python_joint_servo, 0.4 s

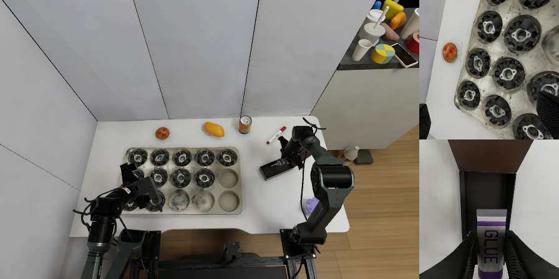R joints -3 104 -67 1 56 65, 333 -312 108, -1 2 -100, -92 -40 0, 24. L joints -7 36 -41 -5 56 68, 194 277 279, 66 -15 -74, -73 -34 -59, 93. Camera -111 17 1082, 50 2 -87, -1 -100 -3
right.servo_j([-0.049, 1.818, -1.167, 0.019, 0.982, 1.140])
right.gripper.move(0.024)
left.servo_j([-0.125, 0.621, -0.709, -0.079, 0.976, 1.192])
left.gripper.move(0.093)

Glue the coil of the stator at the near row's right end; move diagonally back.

right.servo_j([-0.042, 1.849, -1.124, 0.014, 0.876, 1.175])
right.gripper.move(0.010)
left.servo_j([-0.126, 0.633, -0.694, -0.073, 0.999, 1.186])
